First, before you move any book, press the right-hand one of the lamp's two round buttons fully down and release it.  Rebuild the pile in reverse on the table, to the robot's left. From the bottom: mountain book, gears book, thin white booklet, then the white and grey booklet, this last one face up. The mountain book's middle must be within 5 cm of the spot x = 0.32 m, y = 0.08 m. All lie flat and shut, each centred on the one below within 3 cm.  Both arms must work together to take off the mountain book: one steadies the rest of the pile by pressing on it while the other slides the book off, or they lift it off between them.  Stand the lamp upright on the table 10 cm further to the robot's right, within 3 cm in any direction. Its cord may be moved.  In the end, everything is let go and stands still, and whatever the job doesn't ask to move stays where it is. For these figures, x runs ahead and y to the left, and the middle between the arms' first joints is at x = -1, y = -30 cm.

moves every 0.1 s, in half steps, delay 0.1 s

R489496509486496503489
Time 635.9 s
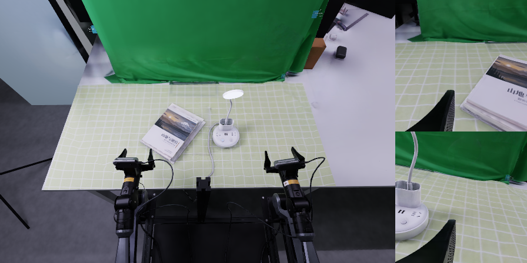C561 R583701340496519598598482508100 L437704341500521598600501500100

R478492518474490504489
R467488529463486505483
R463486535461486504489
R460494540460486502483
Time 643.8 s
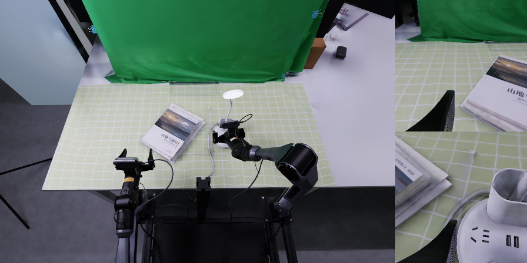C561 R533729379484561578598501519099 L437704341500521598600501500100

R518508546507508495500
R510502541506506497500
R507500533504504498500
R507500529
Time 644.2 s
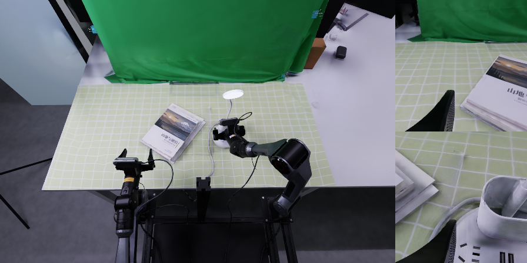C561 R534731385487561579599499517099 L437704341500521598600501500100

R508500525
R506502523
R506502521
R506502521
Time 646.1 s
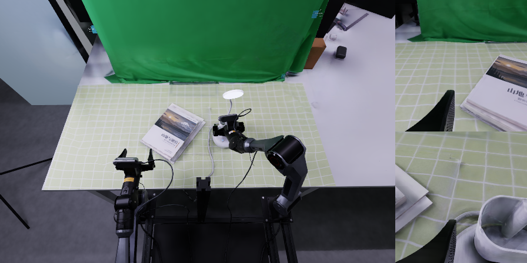C561 R534732390488560579599499516099 L437704341500521598600501500100

R502498502502500500460
R502500500500500500465
R500500498500500498482
R500500498500500498481
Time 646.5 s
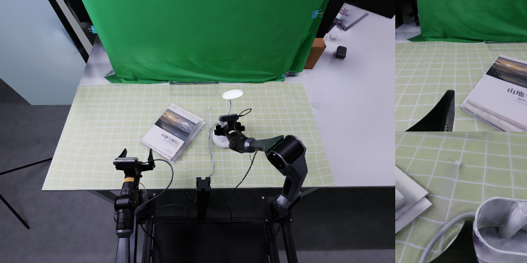C561 R534732390488560579599499516070 L437704341500521598600501500100

R500500500500500500481
R502470500
R504442498
R530436501
R553430509
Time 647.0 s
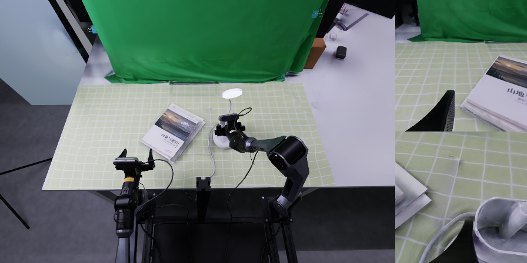C561 R536730389488563576599498517070 L437704341500521598600501500100

R575438515510502503490
R587454514510502501490
R563466510510500501490
R563468512510500503490
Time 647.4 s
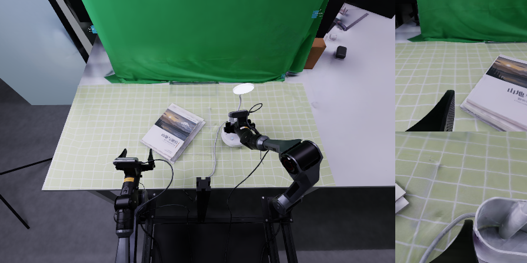C561 R548727390489564576599498516070 L437704341500521598600501500100

R565464514510500503490
R559462515512502503490
R551474517514502503490
R541482518516502503490
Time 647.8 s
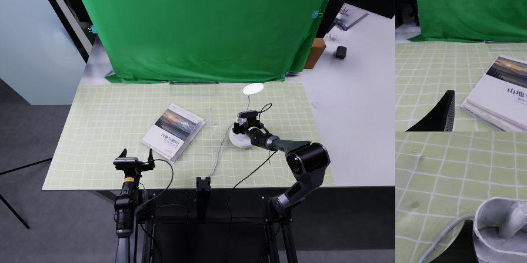C561 R557729389488566574598499517070 L437704341500521598600501500100

R534482521516504503490
R522484524518504504490
R514484527520506504490
R510482527520506504490
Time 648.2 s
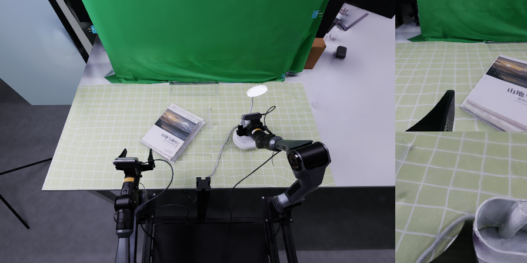C561 R560732388487566574598499518070 L437704341500521598600501500100

R510488523516506503490
R510494519514506503490
R510494517512504503490
R505496513510504503490
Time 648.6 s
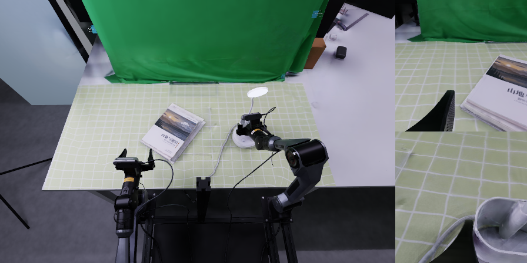C561 R560732390487562577598499518070 L437704341500521598600501500100

R501500506506506501490
R502500504506506501490
R504500504504506500490
R506500505504504502490
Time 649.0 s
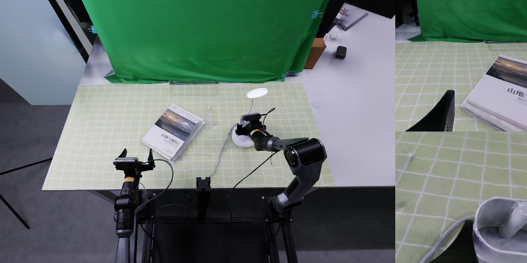C561 R559732390487561578598499518070 L437704341500521598600501500100

R506498505
R506498505
R508500505
R508498505
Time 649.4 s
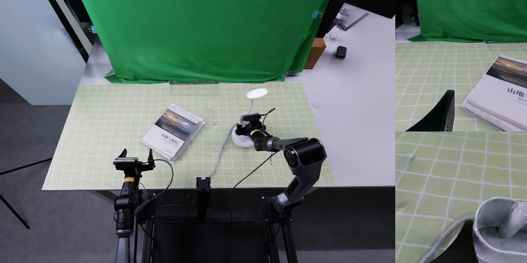C561 R559732390487561578598499518070 L437704341500521598600501500100

R508498505
R508500505
R508498505
R508498505
R508500505502504500531
R508498505502504502531
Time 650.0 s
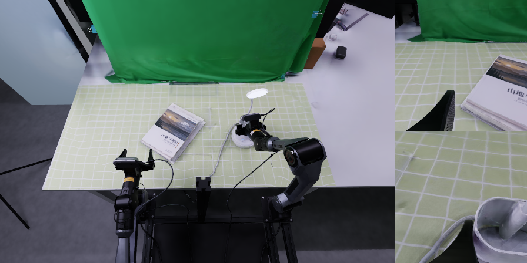C561 R559732390487561578598499518076 L437704341500521598600501500100

R508498503502504502523
R504498502502504502505
hold
hold
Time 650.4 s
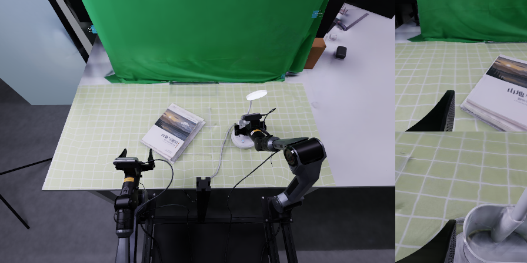C561 R560732391487560579599499516099 L437704341500521598600501500100

hold
R506482476 L500496504489502505490
R509466451 L499490508481502508490
R510454431 L499486512475504512494
R509452423 L499482516471506511489
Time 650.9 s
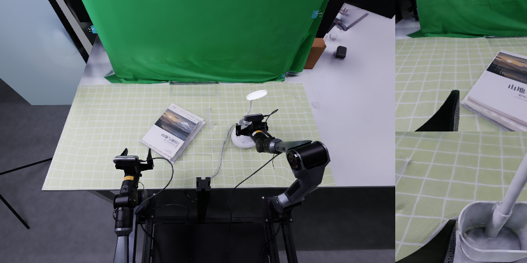C561 R561727386488559580599500514099 L437703342500528596600504499091

R506454418 L496486518469506513490
R505456420 L496486520471506513494
R473464443493492509494 L498490524469508511489
R443470467488488517494 L497492528467508509489
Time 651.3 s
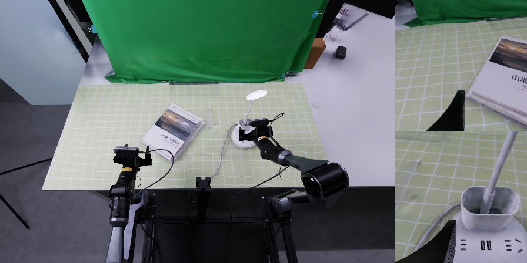C561 R562719375488558580599501514097 L436701345500544590599511495077

R429476481488486521500 L498492526471508509494
R418474496490484521492 L495494528471510509489
R413476506490484523492 L495498532471510507490
R409480510488484523500 L497500534471510505494
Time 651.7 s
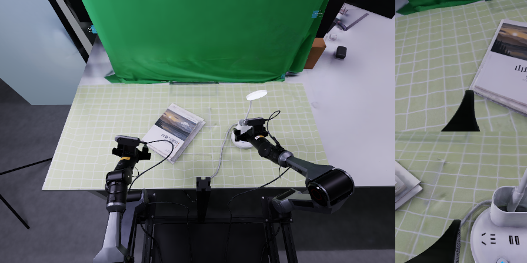C561 R550715375475560576597513521087 L435700349500559581598516488062

R407490507482486522491 L495502536470508503489
R405494503480484520492 L493506537470508503489
R405494501480484518500 L490508539469510505494
R406494499478488518491 L490514539469512507489
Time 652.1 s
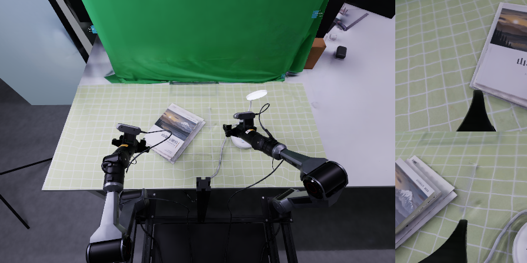C561 R535713377463563568593526527079 L435701355503572570597516480052

R404496497476490518491 L488516541469512505489
R404498495474490518495 L488518541469512505494
R406500491473490514490 L486524541470512503489
R407502489473490510490 L486528541470512503489
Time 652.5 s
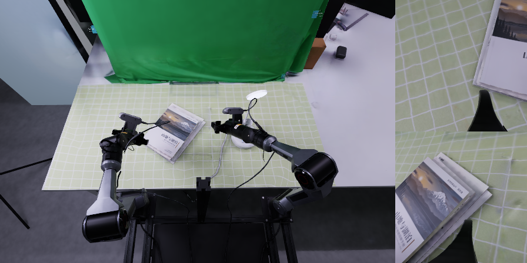C561 R520712378453566559588540526066 L433703362505582556595514471037

R411506490473492508495 L486530541470512503494
R411510490472494503489 L486538539468514501489
R411514488470496503489 L484538539470514501489
R413516488470498501494 L485542537470514499494
